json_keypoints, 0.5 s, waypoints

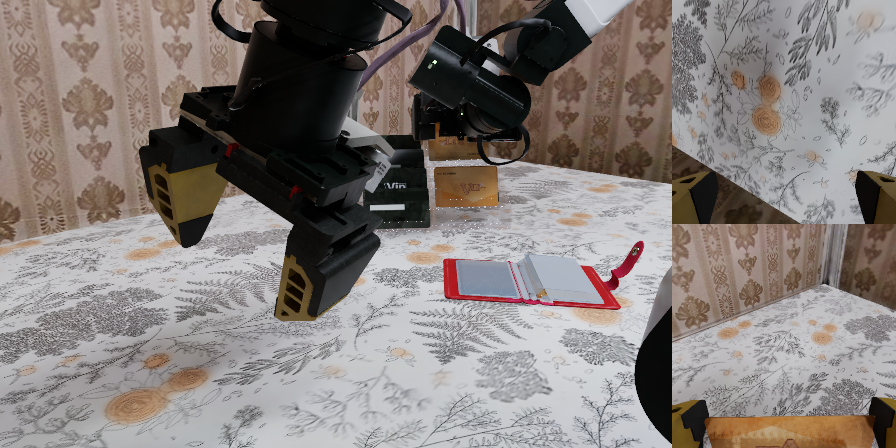R 444 -128 133, 73 -65 -21, -66 -75 1, 85. L 255 367 109, 38 11 -92, -88 -24 -40, 75. Camera -8 536 228, 69 -65 -30, -69 -73 0
{"right": {"points": [355.9, -50.6, 158.7, 478.3, -89.1, 132.5, 409.1, -167.5, 133.3]}, "left": {"points": [208.9, 352.8, 219.4, 212.6, 355.1, 90.4, 296.9, 378.1, 128.4]}}

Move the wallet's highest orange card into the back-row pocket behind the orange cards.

{"right": {"points": [356.3, -50.9, 154.1, 477.5, -91.2, 128.0, 410.1, -167.2, 130.2]}, "left": {"points": [208.7, 352.7, 219.3, 211.9, 354.9, 90.1, 297.1, 378.1, 128.4]}}
